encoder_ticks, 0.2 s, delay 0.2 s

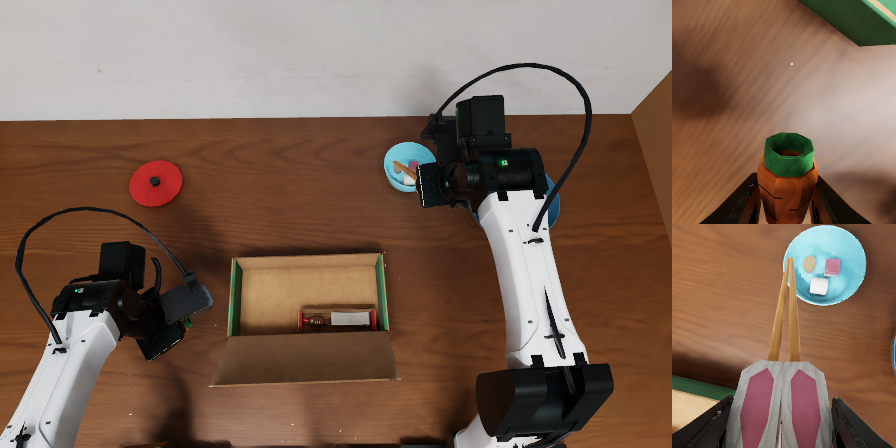R joints 3 106 109 -66 -7 -5, 441 -211 242, 44 14 -89, 18 -98 -6, 46. L joints 3 80 53 -60 9 60, 234 246 93, 6 -13 -99, -83 -55 2, 23. Camera 78 -32 896, 41 -2 -91, -2 -100 1
2086,3250,3283,1299,1968,1991,46,2085,2963,2652,1364,2147,2727,23

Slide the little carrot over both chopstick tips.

2062,3080,2952,1522,1692,1768,35,2051,3195,2995,1215,2177,3071,0
